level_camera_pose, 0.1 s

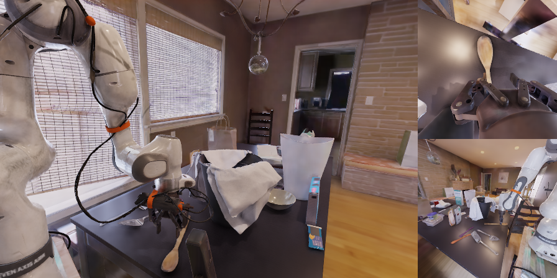R -134 477 624, -1 100 -3, -97 -1 24, 69. Camera 537, 0 21 98, 100 -2 0
R467619406499600497403499524069

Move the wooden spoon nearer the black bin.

R469616396499600493401500515069
